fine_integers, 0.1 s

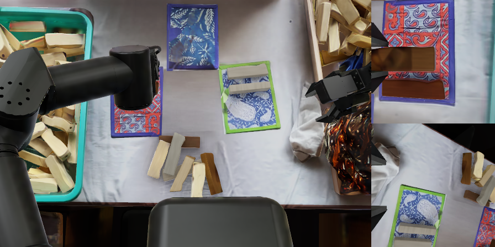R 374 -276 194, -15 41 -90, 94 34 -1, 55. L 449 139 77, -1 -3 -100, 100 3 -1, 33. Camera 146 33 1171, 19 0 -98, 0 -100 0
37372,-27643,19362,-15804,-22450,-3579,5497,44870,13928,7705,21797,22439,-517,3314

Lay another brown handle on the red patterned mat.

37371,-27657,19358,-15783,-22459,-3583,5544,45029,14825,4408,21906,22484,-390,0
